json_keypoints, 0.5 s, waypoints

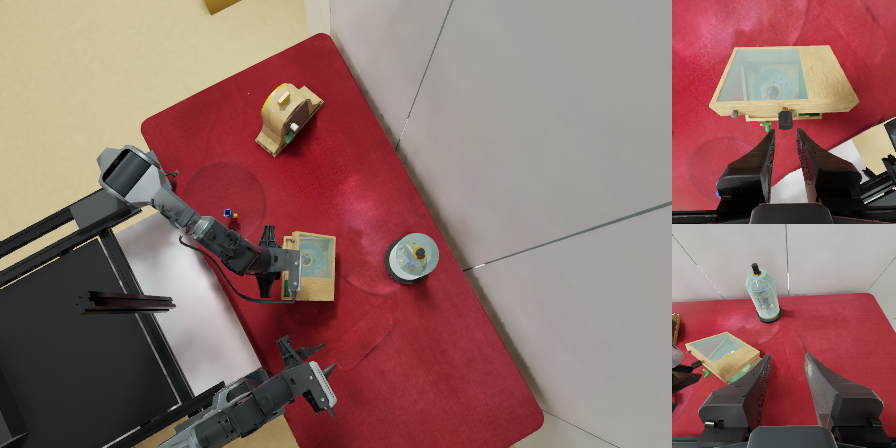R 213 -302 258, 75 4 -66, 2 -100 -4, 41. L 211 -66 146, 20 -12 -97, -50 -87 1, 26. Camera 283 -223 1397, 8 14 -99, 88 -48 0
{"right": {"points": [123.2, -307.2, 337.5, 212.4, -271.9, 259.2, 213.6, -333.0, 256.9]}, "left": {"points": [186.4, -51.3, 262.6, 199.3, -86.4, 146.3, 222.6, -46.2, 146.0]}}

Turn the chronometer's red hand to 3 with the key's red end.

{"right": {"points": [123.0, -307.2, 337.5, 212.3, -271.3, 259.3, 213.5, -333.6, 257.0]}, "left": {"points": [204.8, -63.2, 250.3, 222.1, -99.5, 134.9, 245.2, -60.1, 135.0]}}
